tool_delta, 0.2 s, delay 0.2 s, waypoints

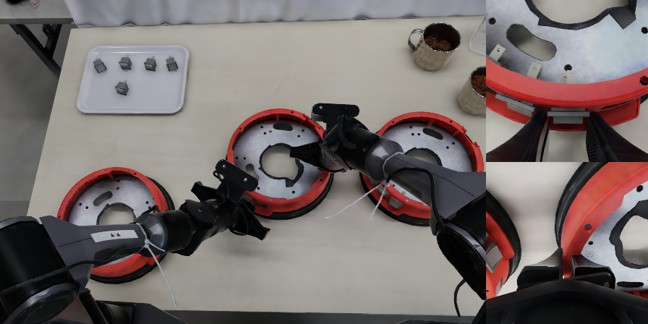R 125 790 331, 3 96 27, -99 0 11, 8. L -50 796 244, 31 85 43, 81 0 -59, 28. Camera 853, -6 92 39, 100 7 0

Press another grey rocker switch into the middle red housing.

R511499507502504499492 L501502500500501500501
